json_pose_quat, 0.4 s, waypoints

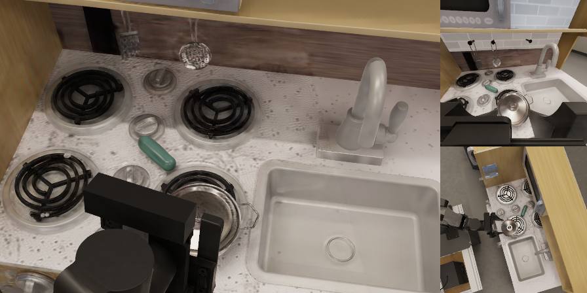R 282 -114 95, 94 -20 -29, -21 -98 1, 70. Camera 2 -198 645, 59 9 -80, 15 -99 0
{"arm": {"position": [0.282, -0.114, 0.095], "rotation": [0.067, 0.800, -0.080, 0.592], "gripper": 0.070}}

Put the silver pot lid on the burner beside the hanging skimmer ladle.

{"arm": {"position": [0.318, -0.124, 0.086], "rotation": [0.065, 0.802, -0.081, 0.589], "gripper": 0.049}}
